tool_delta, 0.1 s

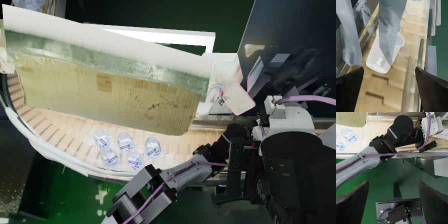R 154 434 143, 2 65 76, 100 0 -2, 72. L 325 737 310, 96 18 22, 23 -1 -97, 77. Camera 811, 0 86 52, 100 0 0

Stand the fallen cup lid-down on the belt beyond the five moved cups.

R500500500500500500499 L498496505499501504499
